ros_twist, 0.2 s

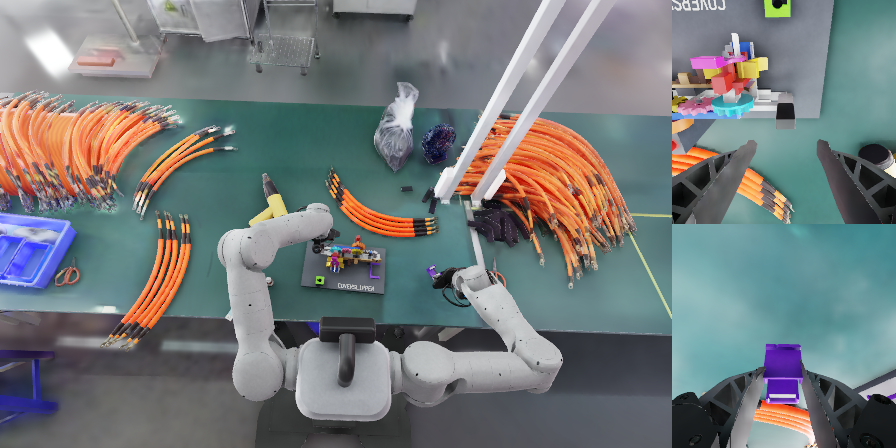R 411 -378 68, 43 25 -87, -49 87 0, 31. L 505 89 170, 26 -1 -97, 6 100 0, 58. Camera -104 26 1395, 48 0 -88, 3 -100 1

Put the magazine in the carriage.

right_twist: {linear: {x: 0.000, y: -0.002, z: 0.000}, angular: {x: 0.00, y: 0.00, z: 0.00}}
right_gripper: {position: 0.000}
left_twist: {linear: {x: 0.000, y: 0.000, z: 0.000}, angular: {x: 0.00, y: 0.00, z: 0.00}}
left_gripper: {position: 0.058}
